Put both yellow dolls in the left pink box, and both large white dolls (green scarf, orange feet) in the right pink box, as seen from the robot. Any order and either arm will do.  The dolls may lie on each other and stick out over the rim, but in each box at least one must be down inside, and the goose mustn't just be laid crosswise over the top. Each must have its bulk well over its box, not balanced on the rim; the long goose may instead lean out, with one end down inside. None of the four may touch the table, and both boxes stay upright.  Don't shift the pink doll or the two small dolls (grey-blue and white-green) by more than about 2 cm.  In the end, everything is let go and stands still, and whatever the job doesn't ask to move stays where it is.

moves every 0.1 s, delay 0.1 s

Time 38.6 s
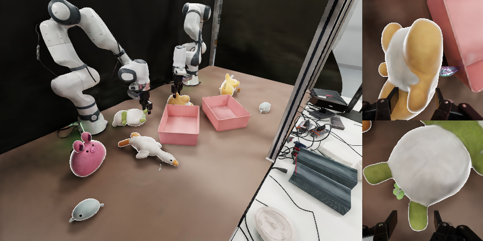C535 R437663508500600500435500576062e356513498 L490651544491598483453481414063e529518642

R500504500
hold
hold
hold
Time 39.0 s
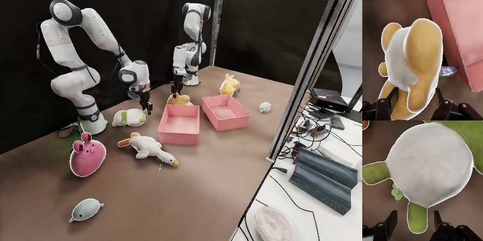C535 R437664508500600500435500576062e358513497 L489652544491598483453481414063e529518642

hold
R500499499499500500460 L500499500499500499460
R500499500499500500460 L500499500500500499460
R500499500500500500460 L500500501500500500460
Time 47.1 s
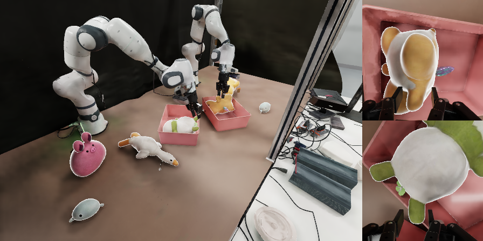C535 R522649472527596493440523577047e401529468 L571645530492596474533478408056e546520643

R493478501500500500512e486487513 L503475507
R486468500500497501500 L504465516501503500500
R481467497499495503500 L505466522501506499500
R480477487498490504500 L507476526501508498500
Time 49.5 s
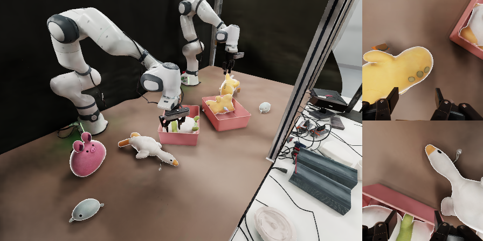C535 R484646433499600505408501461063e384521459 L597627604498600492423494436064e518512684

R485507481502484503500 L512499533502516498500
R485506481502483503500 L512499534502516499500
R486506482503484503500 L511500533502515499500
R486507483503484503500 L511500532502515499500
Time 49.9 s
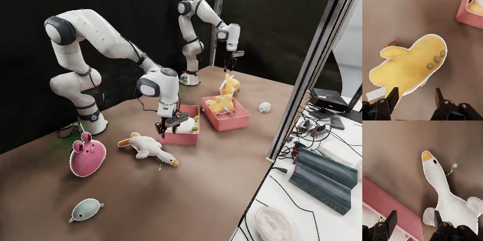C535 R479649426494600507418499442063e384522456 L602626616499600495411497454064e516513688

R487506484503485503500 L509500529502514499500
R492503490502491502500 L506499519501509499500
R493502492502493501500 L505499514501507499500
R493503492502492501500 L505500514501508499500
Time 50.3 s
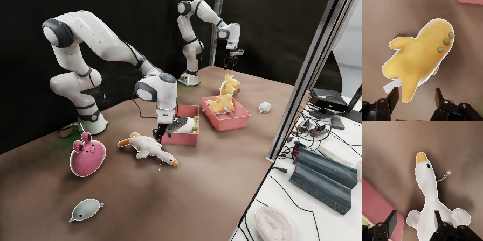C535 R474651420490599509430499428063e384523452 L605626626500600498405499469064e514514691

R492504491502493501500 L506501515501506500500
R495503493501494501500 L504500512501505500500
R496502496501494501500 L503500509501505500500
R496501496501495501500 L503500508501504500500
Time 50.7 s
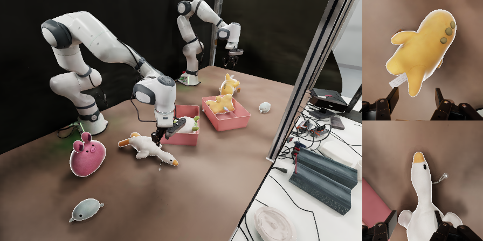C535 R471652417488599510438500422063e384524451 L607626631500600499403500478064e513514692

R497502496501497501500 L503500507500503500500
R497502496501497501500 L502500506500503500500
R496502497501496501500 L502500507501504500500
R496502495502496501500 L502500508501504500500
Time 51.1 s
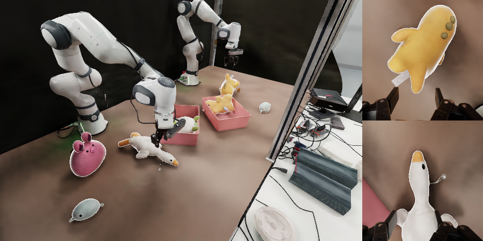C535 R470652415486599510442500418063e384524450 L608626634500600500402500482064e513515693

R497501497501497500500 L502500505
Re502500503 L501500502
hold
hold
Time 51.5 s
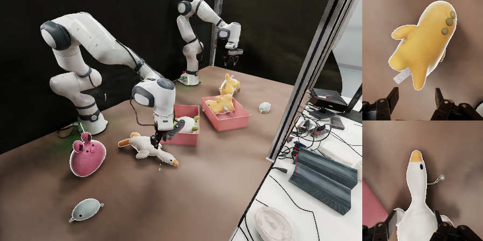C535 R469653414486598511445501417063e384525449 L608626635500600500401500485064e513515693

hold
hold
hold
hold
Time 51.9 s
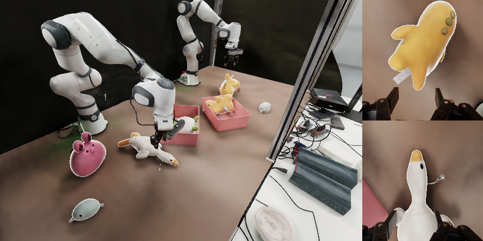C535 R469653414486598511445501417063e385525450 L608626635500600500401500485064e513515693

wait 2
R499512500 L500512501
R498523501 L500525501499501500500
R498531501499500501500 L501534500
R498527501 L501530500
R499514501 L501517499
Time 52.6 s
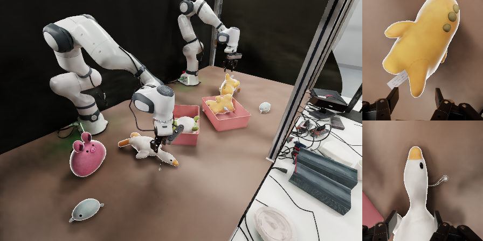C535 R468663415485598510445500416063e387527447 L608638636500600500401500486064e517513690

R499512500 L501513499
R498512499 L501513500
R499514501 L501515500
R500511501 L501512499
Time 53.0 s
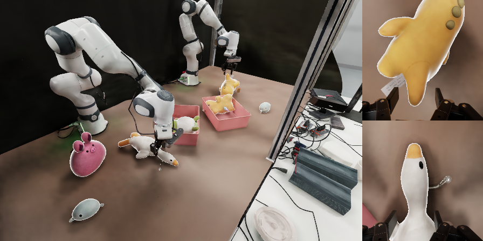C535 R467667415485598510445501416063e389529446 L608642636500600500401500486064e521512687

R500508500 L501508499
R499508500 L501508499
R499507499 L501507499
R500506500 L501507499
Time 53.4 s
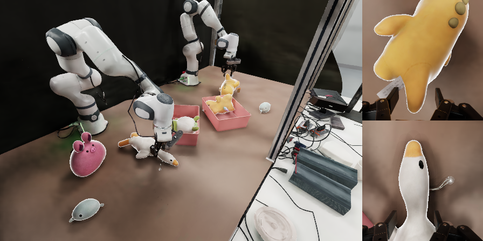C535 R466670416485598510445500416063e390530445 L608646636500600500401500486064e524512685

R500507500 L500507500
R500508500 L500507500
R500505500 L501505499
L501501499
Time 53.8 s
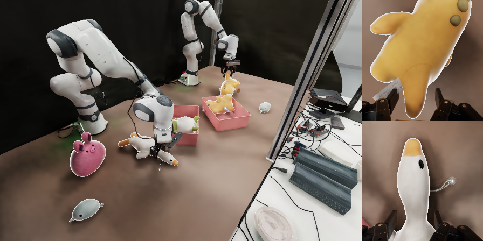C535 R466673416485598510445500416063e391531444 L608649636500600500401500486064e526512684

hold
hold
hold
R500500499500500500460 L500500499500500500460
R500500499500500500460 L500500499500500500460
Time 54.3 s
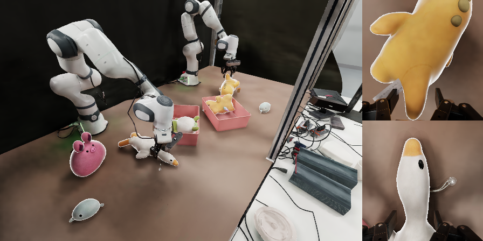C535 R466673416485598510445500417060e391531444 L608649636500600499401500486061e526512684

R500500500500499500460 L500499500500500500460
R500500500500499500460 L500499500500500500460
R500500500501500500460 L500499500500500500460
R500500500501500500466 L500500500500500500465
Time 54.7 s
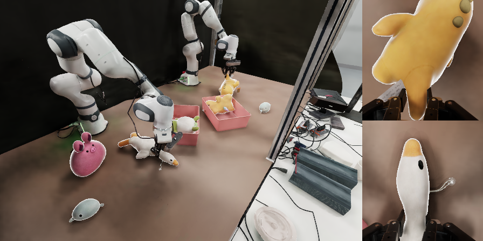C535 R466673416485598510445500416032e390531444 L608649636500600499401500486035e526512684

R495490499501500500469 L500489500500500500466
R491480497500500500469 L500479500500500500467
R487465497500500500469 L499463499
R488458498 L498457498
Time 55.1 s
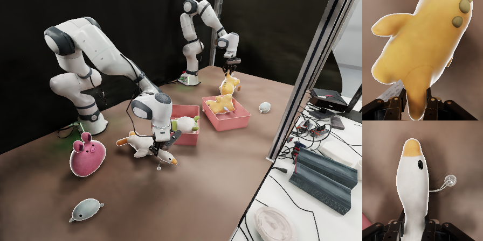C535 R463665414485599509445500416031e386527448 L608641635500600499401500486033e521513688

R493454500 L497456493
R497453501 L496458489
R499458503 L496470487
R499463502 L496479489
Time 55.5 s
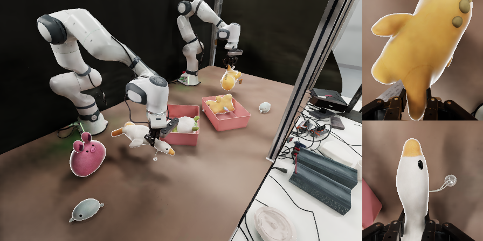C535 R462648414486599509445500416031e380521455 L607625632501600499401501486033e513515694

R499472501 L497488491
R501471502 L498493494
R502467504 L499497498
R501468505
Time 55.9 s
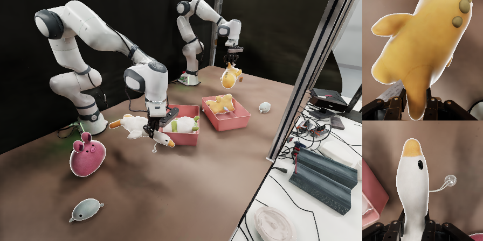C535 R462635414486599509445500416031e376517460 L606621630500600500401500486033e512515694

R501472507
R502478507
R503479507
R502482506
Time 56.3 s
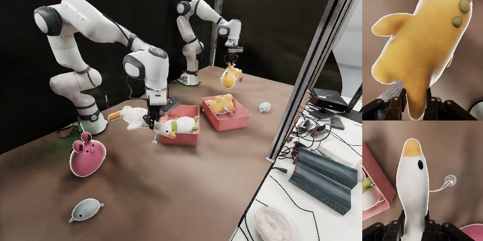C535 R463622417486598510445500416031e373516464 L606621630500600499401500486033e512515694

R501490504
R501492504
R501492504
R502490504
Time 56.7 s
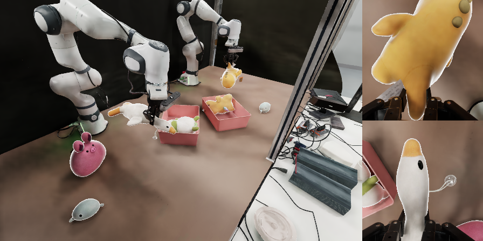C535 R464619418486598510445500416031e372515466 L606621630500600499401500486033e512515694

R501492503
R501493503
R501493503
R501492504
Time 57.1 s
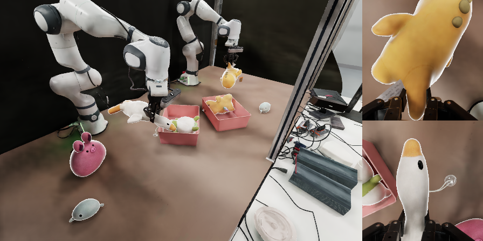C535 R464616419486598510445500416031e372515467 L606621630500600499401500486033e512515694

R500496503
R500499502
hold
hold
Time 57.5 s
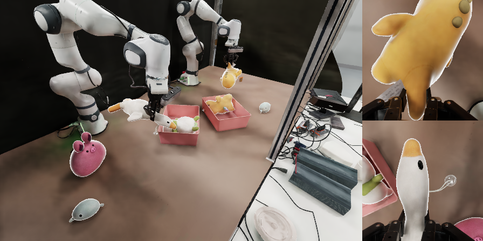C535 R465614419485598510445500416031e372515467 L606621630500600499401500486033e512515694

R503499507498504500490 L497493490500496501490
R507498513495508500490 L494487480499492502490
R510497517492510499490 L492481472499490502490
R509497517491511499490 L492482472499488503490
R509498516492511498490 L492483472499488504490
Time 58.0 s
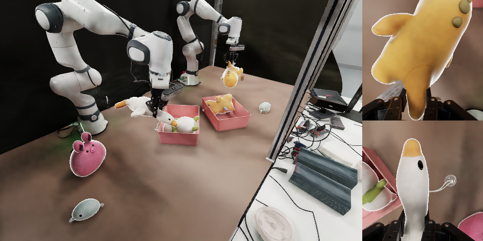C535 R468613425487599504435494424030e371514470 L604615621499600497404498474033e512515693

R509498516492511498490 L492482472499489504490
R509498516492511498490 L492481471499489503490
R509498517492511498490 L492482472499489503490
R510498517492511497490 L492484472499489504490
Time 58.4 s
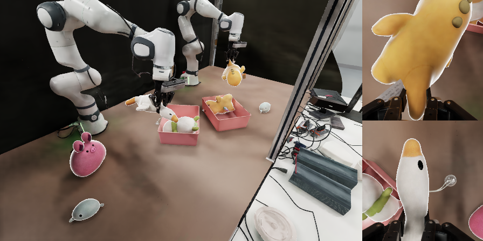C535 R472612432489599494423488437030e369513475 L600607609495600494410493457033e514514690

R510497516492512497490 L492485471500488504490
R509497516492511496490 L491486469500488504490
R510498516492511496490 L490487468500488504490
R509498516492511496490 L491490469499488505490
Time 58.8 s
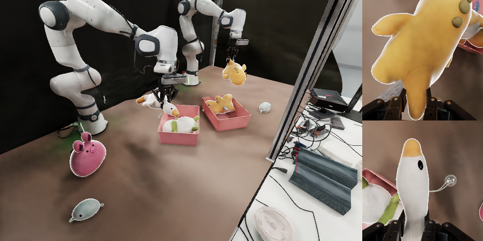C535 R477611440493598483412486455030e369513478 L595601595491599491421487440033e518512685

R510498517493511496490 L492491469500487505490
R511497516493511496490 L491492468500487505490
R511497516493511496490 L491493467500487505490
R511498517493511495490 L491495467500487505490
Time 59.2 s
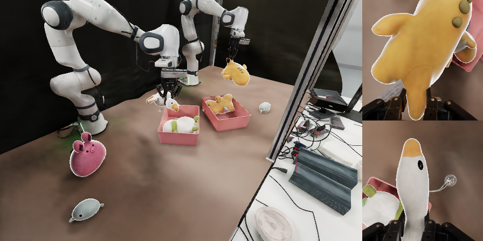C535 R481610447495596474405488472030e369513480 L591597582486598488436481426033e522511679

R510499516493511495490 L491497467501487505490
R510500516493511495490 L491497466501487505490
R511501516493511495490 L491498467501488505490
R512504516493510494490 L492499467500487505490
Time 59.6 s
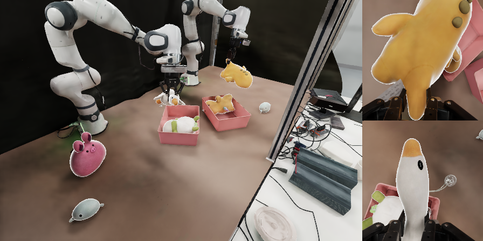C535 R486610455498593464401494490030e372514480 L587596568481597486453478415033e527511673

R511506517493510494490 L491500467500487505490
R510512516494510494490 L491501466501487505490
R510515514494509494490 L491502466502487505490
R508520509496506496490 L492502465501487505490
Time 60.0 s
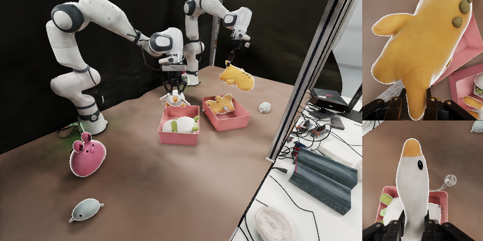C535 R490614461500590456400503505030e376515478 L583597555477596482473476407033e532512666

R506523507497504497490 L491502466501488506490
R503523502498503498490 L491501467501488506490
R502523501 L492502466502487506490
R501520500 L491502466502487505490
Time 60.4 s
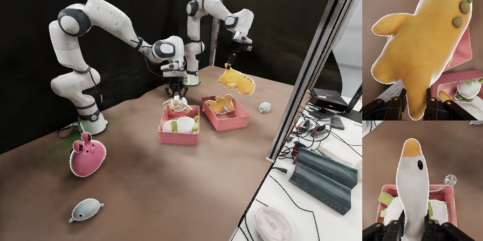C535 R491624463501588453401505509030e382517475 L578597541473594479494476403033e538513658

R502517499 L491502466502488506490
R501515500 L491501466502488506490
R501513500 L492502466502488506490
R501511500 L491503466502488506490
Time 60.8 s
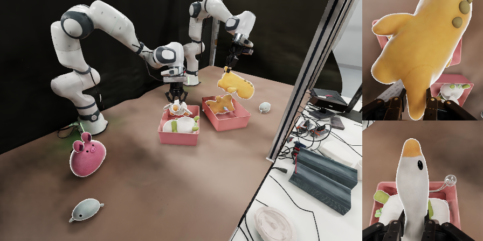C535 R491630463501588453401505509030e384518473 L575598529469592477511479403033e543516651

R502510500 L491502466502488506490
R501509500 L492503467503488506490
R501509500 L492503466503488507490
R501505499 L491507466503488507490
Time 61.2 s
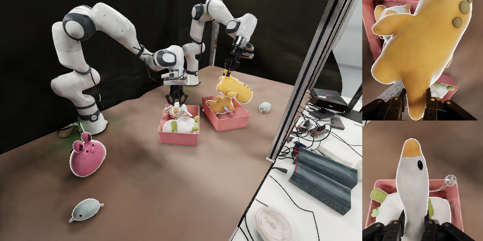C535 R491633463501588453401505509030e386519472 L570599515465590474531484406033e547520643

R501502500 L492509467503488506490
L492514470503490506490
L492517471503491506490
L495525477502492504490
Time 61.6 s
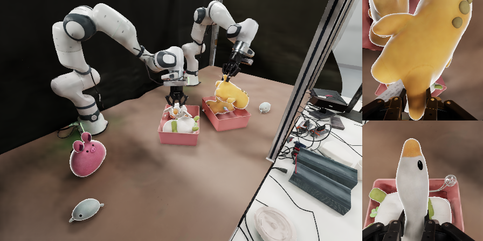C535 R491634463501588453401506509030e387520471 L566604501460587471549493413033e551527633

L496530482501494503490
L498532492501497501490
L501529497
L501518499
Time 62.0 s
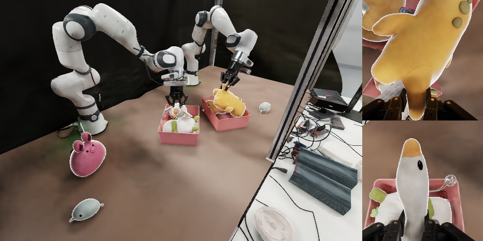C535 R491634463501588453401506509030e387520471 L565615497460586470554496416032e553531628

L500515500
L500515500
L501517500
L500513499
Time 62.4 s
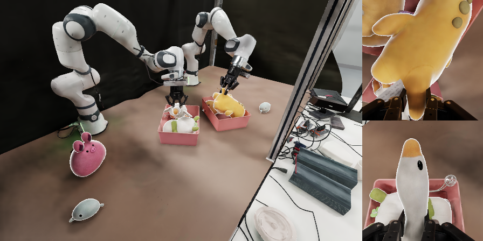C535 R491634463501588453401506509030e387520472 L565623497460587470554496416032e554532626

L500509500
L500509500
L500509499
L500509499
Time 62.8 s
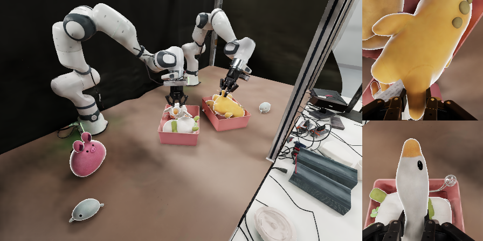C535 R491634463501588453401506509030e387520472 L565625497460587470554496416032e554533626

L500509499
L500509500
L500506500
L500503500
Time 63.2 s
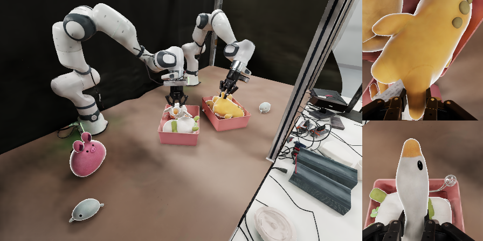C535 R491634463501588453401506509030e387520472 L565628497460587470554496416032e555534625

hold
hold
R500500500500500500533 L500501500500500500532
R500500500500500500533 L500500500500500500532
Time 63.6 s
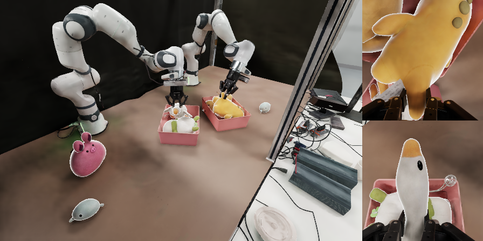C535 R491634463501588453401506509030e387520472 L565628497460587470554496416032e555534625

R500499500500500500533 L500500500500500500532
R500499500500500500526 L500500500500500500524
R500490505500500500517 L504491503500500500514
R500482511501500500509 L509482507500500500505
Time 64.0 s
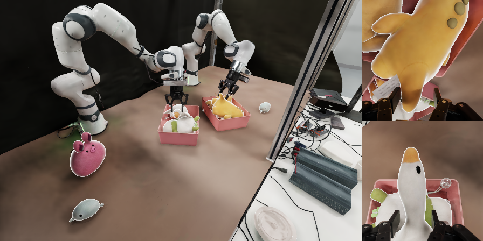C535 R491634463501588453401506509058e386519472 L565628497460587470554495416061e555533625

R498468517 L514468513
R497462519 L515462515
R497458517 L513459512
R497457514 L510458510
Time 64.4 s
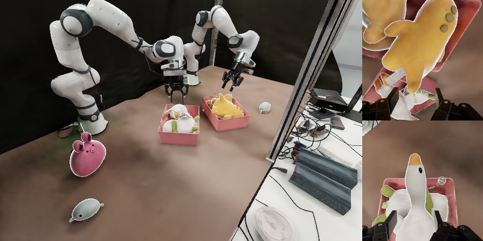C535 R491618471502588453401507508063e380517477 L571612501460586469554495416063e554529630

R498457509 L508458507
R498457508 L507458507
R498466506 L505466505
R498473505 L504473504
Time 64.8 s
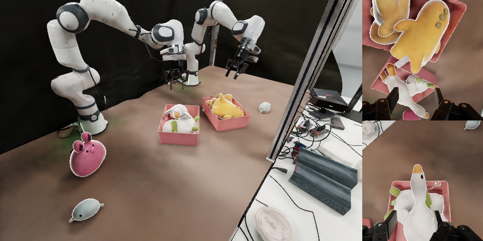C535 R491602474502588453401507508063e376515481 L574596503460586469554495416063e553526634

R499488503 L502488502
R499497502 L501498502
R499503501 L501504501
R500502500 L501502500
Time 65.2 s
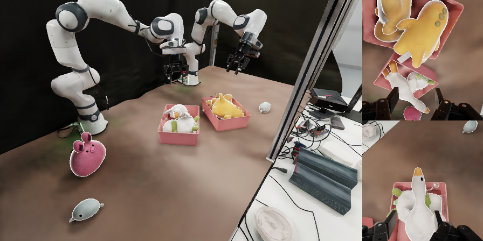C535 R491596475502588453401506509063e375514482 L575591504460586470554495416063e553526634

hold
hold
hold
hold
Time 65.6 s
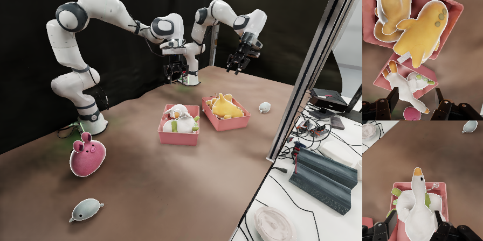C535 R491596475501589453401506509063e375515482 L575591504460587470554495416063e553526634

hold
hold
hold
hold
